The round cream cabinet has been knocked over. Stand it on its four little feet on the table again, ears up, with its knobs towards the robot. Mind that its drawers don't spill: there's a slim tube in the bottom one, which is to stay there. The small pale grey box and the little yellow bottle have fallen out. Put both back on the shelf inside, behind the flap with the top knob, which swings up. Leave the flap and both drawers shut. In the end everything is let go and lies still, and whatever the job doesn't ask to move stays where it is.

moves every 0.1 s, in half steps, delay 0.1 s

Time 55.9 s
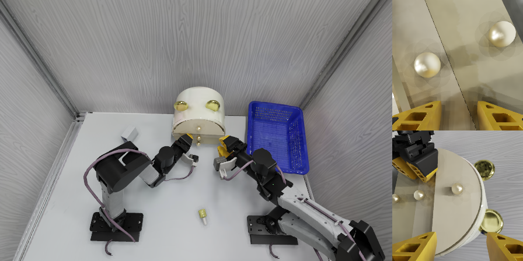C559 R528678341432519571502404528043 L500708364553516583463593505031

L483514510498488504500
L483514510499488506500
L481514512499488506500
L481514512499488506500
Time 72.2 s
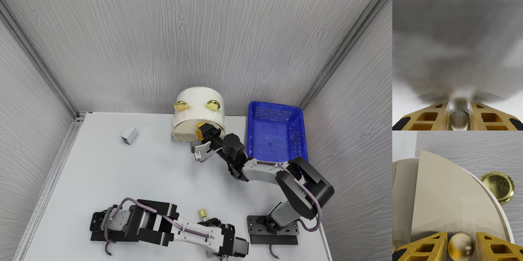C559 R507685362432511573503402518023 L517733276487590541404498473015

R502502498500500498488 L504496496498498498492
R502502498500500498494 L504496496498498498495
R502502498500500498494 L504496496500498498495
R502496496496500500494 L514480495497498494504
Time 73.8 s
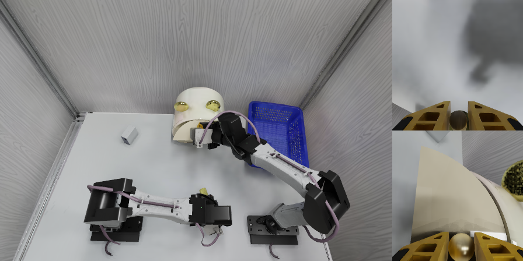C559 R508681356433556550503435576021 L518717296523588542412538470014

R498484496437502510500 L469458581510506457500
R498484498437504512500 L470460575510506457500
R498484500437504512500 L470462571512508459500
R498484502435504512500 L472462567514508459500
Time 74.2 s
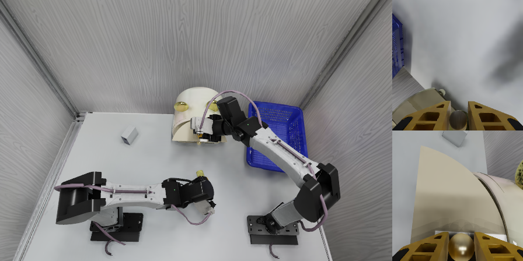C559 R508678355433568529503463593021 L515710313546574550429564471014

R498482504435506512500 L473462563514510459500
R497486506443506511500 L473460559514510459500
R497488506451506510500 L475460554516510458500
R499492506461508509500 L474462550517512460500
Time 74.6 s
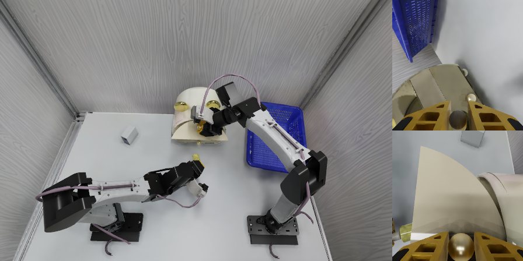C559 R508675355432573507503493600021 L511703328562553558450584478014

R499496506470506507500 L474466548517512460500
R494500505480504506500 L472466545515514461500
R492502505488504505500 L473474540511514463500
R492504505490502505500 L477486530507516467500
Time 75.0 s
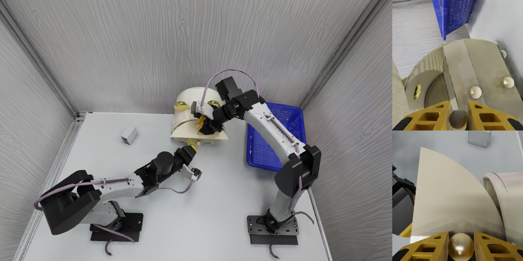C559 R507673355431572500504504600021 L506694342571526565475596490014

R494504503492502503500 L482488522505518469500
R494504505492502503500 L487494509500518476500
R496504504492502503500 L490498503498518480500
R496504504494502503500 L495500492497514488500
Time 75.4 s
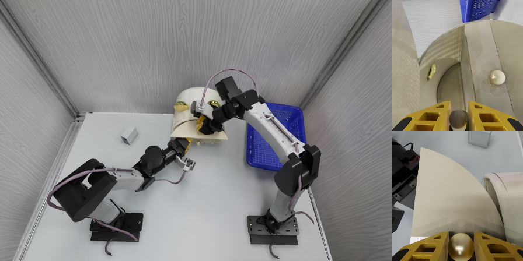C559 R507673355431572499505505600021 L501690350576508565490600498014

R496504504494502503500 L495504488498508496500
R496504504494502503500 L499504484498506498500
R496504504494502503500 L499502486
R496504504494502503500 L499500486
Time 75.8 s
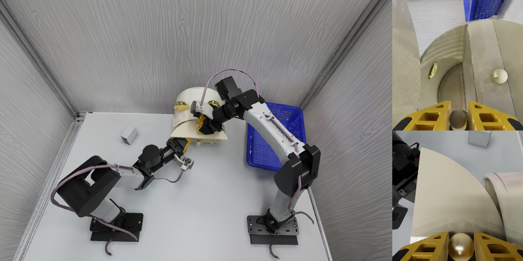C559 R507673355431572499505506600021 L501690351577507564493600499014

R496504504494502503500 L499500486
R496506502 L499500486
R498506502 L499500486
R498506502 L499498486
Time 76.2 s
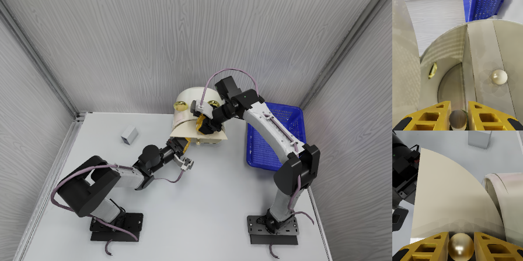C559 R507673355430572499506507600021 L501691351577507564492600499014

R498506502 L501496490
R500506502 L501492492
R500506502 L501490494
R500506502 L501492494
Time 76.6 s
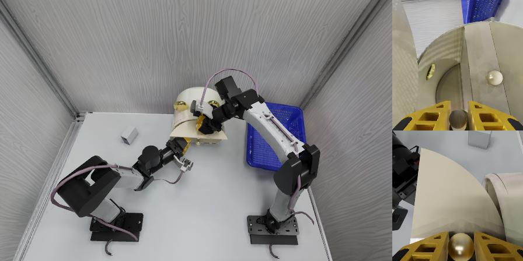C559 R507673355430571499506507600021 L500691350577507563492600498014

R500506502 L501490494
R500506502 L501490494
R500506502 L501492494
R500506502 L501492494
R500506502 L501492494
R500506502 L501492494
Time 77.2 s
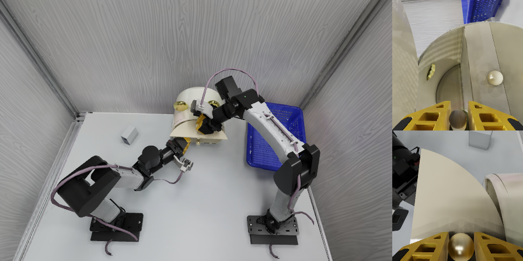C559 R507673355429571498506508599021 L500691350577507563492600498014

R500506502 L501492494
R500506502 L501492494
R500506502 L502492496
R500506502 L502490498
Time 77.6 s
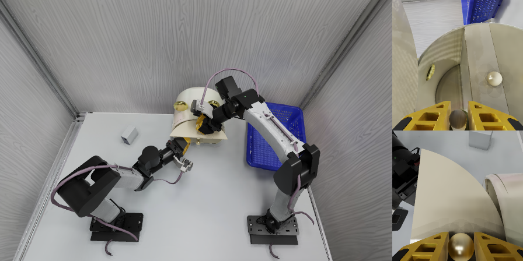C559 R507673355429571498506508599021 L500691350578507562492600498014

R500506502 L502490498
R500506502 L502490498
R500506502 L500490498
R500506502 L502490498
R500504500 L505478508504504496500
R500500500500500500500 L510466519507506491500
L511466537507508489500
L517470553507508489500
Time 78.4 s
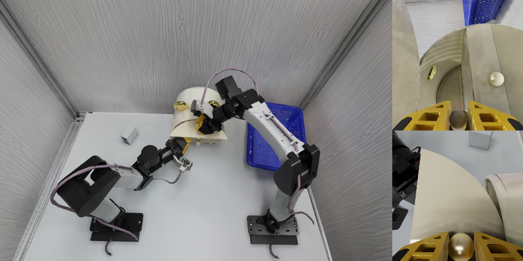C559 R507673355429571498506509599021 L500690351579505561495600499014

L515490559502508496500
L513498557500506498500
L513496553
L512502547
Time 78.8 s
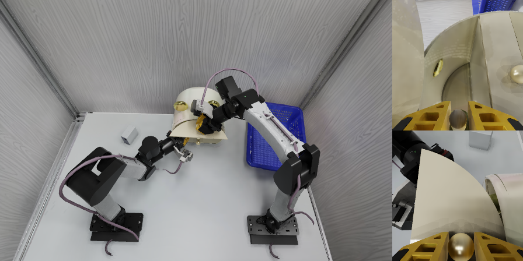C559 R507673355429571498506509599021 L501688360580501560498600501014

L511508535
L508510527
L508508519
L506504518
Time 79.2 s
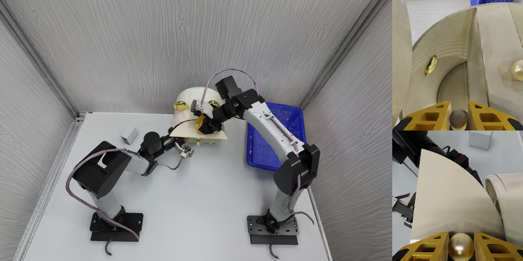C559 R507673355429571498506509599021 L502690364581502559497600500014

L505498516
L505496514
L505494514504500498540
L505494514504500498540
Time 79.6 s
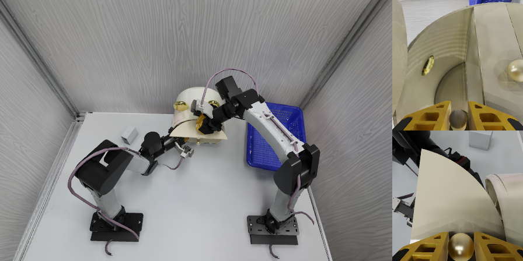C559 R507673355429571498506509599021 L502690364581502558498600500023

L505498514502500500522
L503502514
L503500514
L503502514
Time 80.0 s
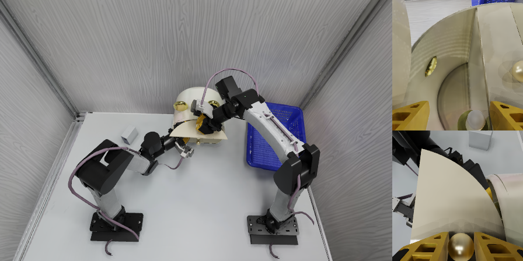C559 R507673355429571498506509599021 L503690364581500558498600501053

L498508496498498500500
L492514481496498502500
L482518459494496503500
L475512446494494503500
L454506456488486499500
L431512474478478498500
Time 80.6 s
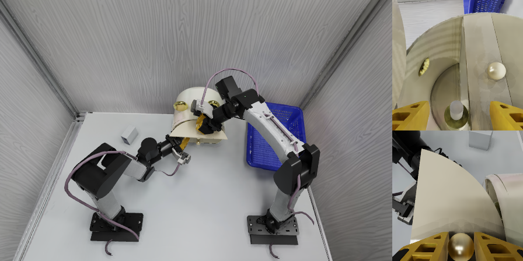C559 R507673355429570498506509599021 L499694357581505558496600498053

L410530500460466497505
L397540519448458497505
L401524539447454493500
L408506550453452488500
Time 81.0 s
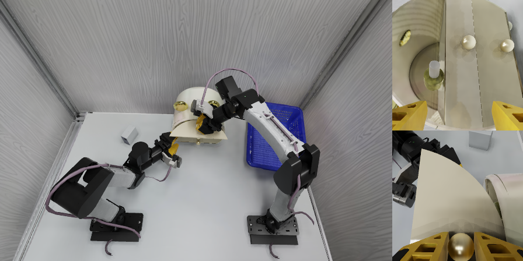C559 R507673355429570498506509599021 L485700355572521567496596474057

L412500552453450486500
L417494555454448484500
L418488553456446484506
L420486551455446486506
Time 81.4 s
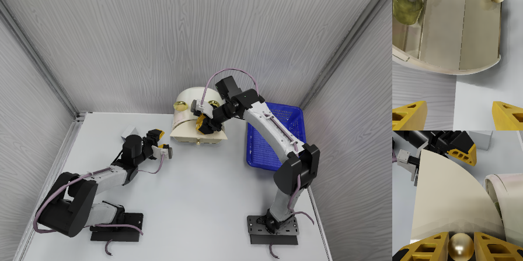C559 R507673355429570498506509599021 L470706360554543573509583444058

L420482551455444486506
L420478551457444488500
L422470547457442488500
L421470543457442488500
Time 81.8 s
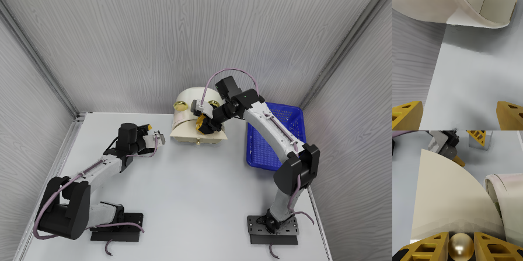C559 R507673355429570498506509599021 L457707364536564568530561427065

L421470541457442490500
L421470537455442492500
L423468533455442494506
L422468531457442494506
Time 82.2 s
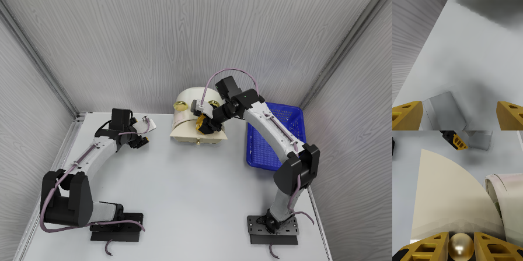C559 R507673355429570498506509599021 L445704367520582554554536424066

L424472527457442496505
L424478525455442496500
L428488522458444498500
L428496522458446500500
